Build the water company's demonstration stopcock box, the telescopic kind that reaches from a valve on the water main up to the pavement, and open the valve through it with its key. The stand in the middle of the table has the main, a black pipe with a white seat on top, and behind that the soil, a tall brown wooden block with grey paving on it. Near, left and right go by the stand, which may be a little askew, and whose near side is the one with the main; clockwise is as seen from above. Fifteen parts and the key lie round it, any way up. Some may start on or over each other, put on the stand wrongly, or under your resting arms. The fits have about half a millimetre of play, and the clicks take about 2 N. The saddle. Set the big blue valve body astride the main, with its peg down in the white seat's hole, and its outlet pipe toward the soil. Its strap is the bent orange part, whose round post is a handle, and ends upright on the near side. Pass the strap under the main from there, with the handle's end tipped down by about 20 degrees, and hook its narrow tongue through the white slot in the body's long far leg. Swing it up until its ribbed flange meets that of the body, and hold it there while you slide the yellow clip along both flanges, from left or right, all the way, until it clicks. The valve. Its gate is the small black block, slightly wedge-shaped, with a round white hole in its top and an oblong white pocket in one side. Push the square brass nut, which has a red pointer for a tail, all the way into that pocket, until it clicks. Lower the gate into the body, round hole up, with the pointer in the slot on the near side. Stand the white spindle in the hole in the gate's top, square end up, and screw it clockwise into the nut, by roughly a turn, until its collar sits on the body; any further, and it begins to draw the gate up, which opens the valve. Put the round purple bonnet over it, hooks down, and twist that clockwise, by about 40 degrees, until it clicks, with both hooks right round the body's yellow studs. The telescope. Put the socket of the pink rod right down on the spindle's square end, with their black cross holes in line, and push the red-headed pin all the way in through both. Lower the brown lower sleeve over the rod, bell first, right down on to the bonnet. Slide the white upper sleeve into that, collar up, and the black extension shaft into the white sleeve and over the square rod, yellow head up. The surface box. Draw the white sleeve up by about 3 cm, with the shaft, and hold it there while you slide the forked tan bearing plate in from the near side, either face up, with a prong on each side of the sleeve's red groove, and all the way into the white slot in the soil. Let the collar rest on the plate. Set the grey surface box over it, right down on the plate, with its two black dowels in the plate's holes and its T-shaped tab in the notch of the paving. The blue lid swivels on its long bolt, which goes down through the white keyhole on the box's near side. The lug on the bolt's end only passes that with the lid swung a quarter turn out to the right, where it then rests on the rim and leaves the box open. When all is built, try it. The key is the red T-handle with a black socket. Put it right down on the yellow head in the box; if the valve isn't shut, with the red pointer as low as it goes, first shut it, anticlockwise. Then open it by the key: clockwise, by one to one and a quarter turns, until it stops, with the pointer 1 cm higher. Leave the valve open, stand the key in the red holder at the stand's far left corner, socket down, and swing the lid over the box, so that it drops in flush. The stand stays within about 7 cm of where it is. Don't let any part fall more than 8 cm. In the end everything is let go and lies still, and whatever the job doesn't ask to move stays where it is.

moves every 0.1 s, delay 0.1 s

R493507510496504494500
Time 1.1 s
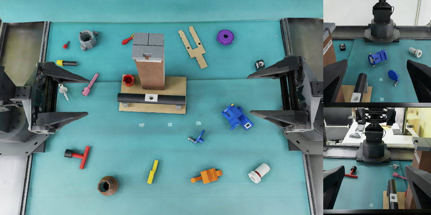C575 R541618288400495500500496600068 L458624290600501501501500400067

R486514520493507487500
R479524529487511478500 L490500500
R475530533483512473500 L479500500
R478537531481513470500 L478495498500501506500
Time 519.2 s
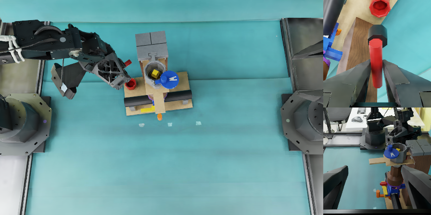C575 R553595289401514500500501600060 L469660321523596516442500581011

L503537504499500503490
L499527502
L498523502
L498518502499499503490
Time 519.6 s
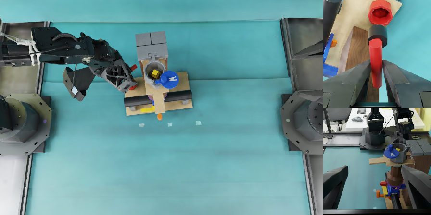C575 R553595289401514500500501600060 L471669322523596516443500582011

L498514502499499503490
L498512502498499503490
L499510501
L498511502499499503490
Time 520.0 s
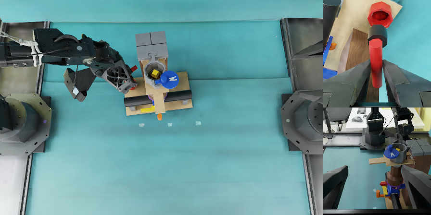C575 R553595289401514500500501600060 L471670322523596516443500582011

L498511502499499503490
L498508501
L499504501
L499503500
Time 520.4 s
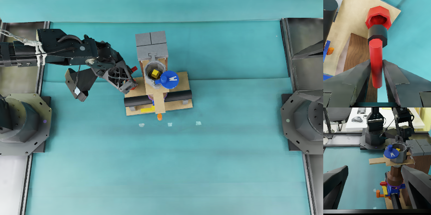C575 R553595289401514500500501600060 L470672322521597515443500582011

hold
hold
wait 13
L501501500500499499490
L502504500499498499490
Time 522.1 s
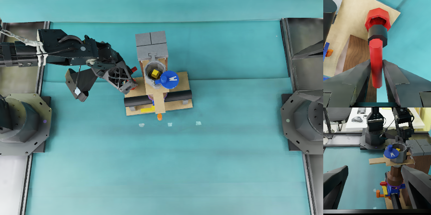C575 R553595289401514500500501600060 L470673322521597515442500582011

L501507500
L500508501499499499490
L499507500
L499507500
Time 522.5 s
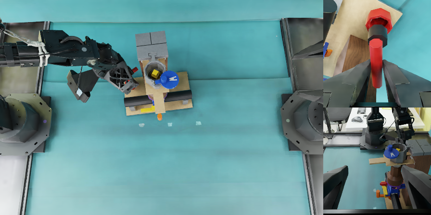C575 R553595289401514500500501600060 L471675322522596515441501581011

L499505500
L499503500
L499502500
hold
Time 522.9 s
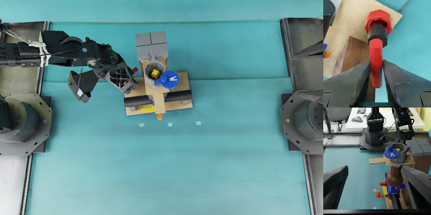C575 R553595289401514500500501600060 L471676322522596514441502580011

L499502499
hold
L500500499
L500498499500500499490
L500500499
L500502499500501500490
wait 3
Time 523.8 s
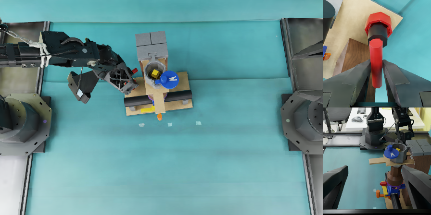C575 R553595289401514500500501600060 L470676322522596514441502580011

hold
L500501500
L500502500
L500502500
L500503500501499500490
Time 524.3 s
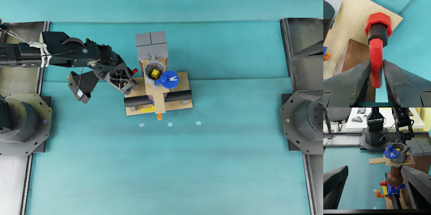C575 R553595289401514500500501600060 L470677322522596514441502581011

L500504500
L500504500
L500500500
hold
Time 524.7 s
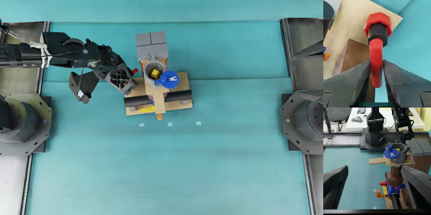C575 R553595289401514500500501600060 L470677322523596515441501580011

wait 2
L501496500
L502490500500500499490
L503489501
L503486500
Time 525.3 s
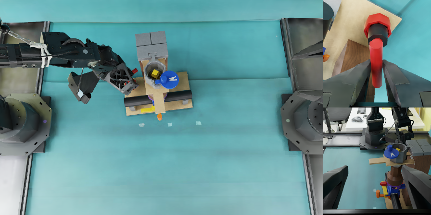C575 R553595289401514500500501600060 L470677322522597515440501580011

L504485499500501498490
L506484497501503498490
L505488499500502498490
L502493501500501499490
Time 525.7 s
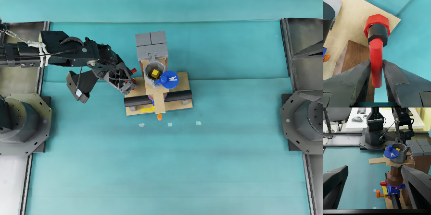C575 R553595289401514500500501600060 L469676322520597514441501581011

L504493501
L504493501
L504492502
L504493501
L505492501
L504493501
L504493502
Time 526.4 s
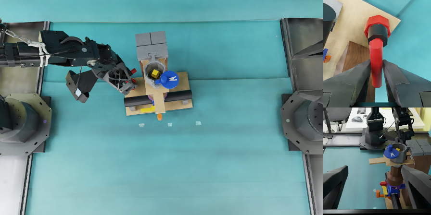C575 R553595289401514500500501600060 L469675322520597514441501581011

L503495501
L502497500
L501498500
hold
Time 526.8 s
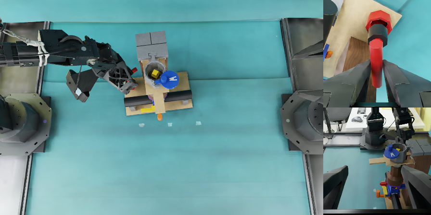C575 R553595289401514500500501600060 L470674322521597514442501581011

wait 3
L500502501501499500490
L499504501
L500506499501499499490
L500507497
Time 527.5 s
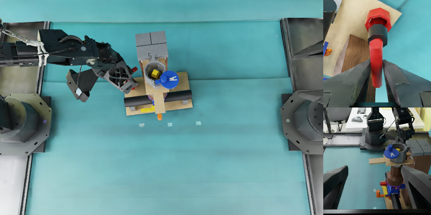C575 R553595289401514500500501600060 L471674323522596515441501581011

L498510497
L497511496
L497509497
L495508498
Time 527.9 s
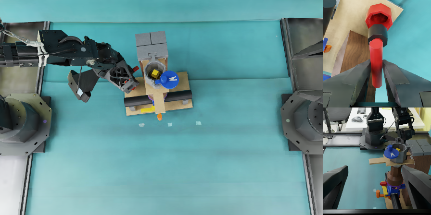C575 R553595289401514500500501600060 L472674323524596516440502580011

L495508498
L495508498
L496508498
L496508498
L496508498
L495509498
L495508498
L497505498
L498503499
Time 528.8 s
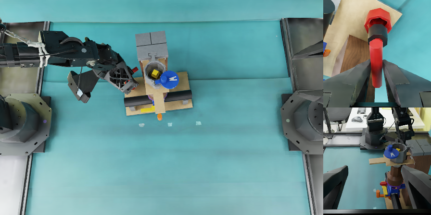C575 R553595289401514500500501600060 L471675323523596515440501580011

hold
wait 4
L501502498
L501505496
L501505497
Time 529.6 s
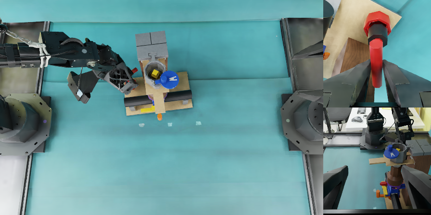C575 R553595289401514500500501600060 L470676322522596515440501580011

L501504498
L500504499
L500507498
L500508499
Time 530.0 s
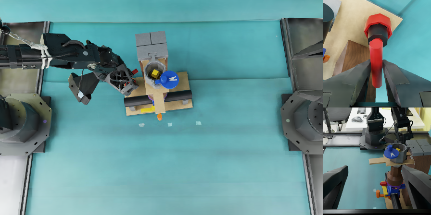C575 R553595289401514500500501600060 L470678322522596516441501581011

L500508499
L501507499
L500506499
L500506498
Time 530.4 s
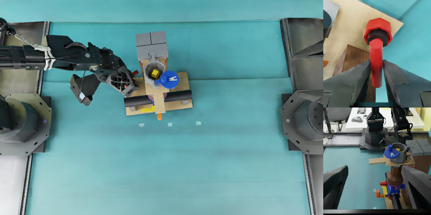C575 R553595289401514500500501600060 L470680322522596516441501581011

L500505498
L500502499
L500500500
L500500500
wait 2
L499501499500500500517
L499501499500500500517
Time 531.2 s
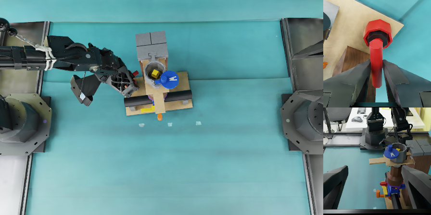C575 R553595289401514500500501600060 L470681322522596516441501581012

L500501500500500500513
hold
hold
hold
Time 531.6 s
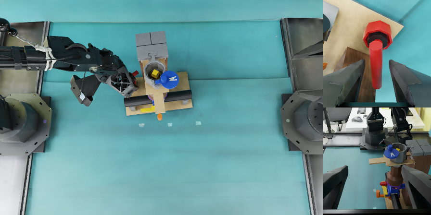C575 R553595289401514500500501600060 L470681322522596516441501581027

hold
L496486497
L494472495
L489457488498489498500
L488450483495479496500
L492451479493469494500
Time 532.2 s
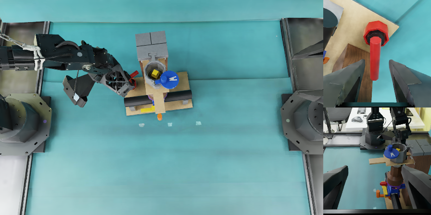C575 R553595289401514500500501600060 L466674320520597515434502575027

L494456479492463494500
L498460480492461494500
L501461481492461493500
L505461483492460493505
